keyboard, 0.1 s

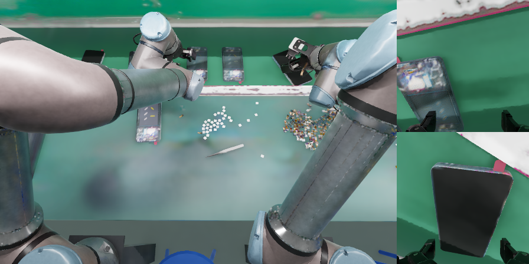R 370 743 649, -17 78 60, -88 15 -45, 88. L -80 721 656, 13 88 46, -97 3 22, 87. Camera 780, -1 91 42, 100 1 0

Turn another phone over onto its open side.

R> e1
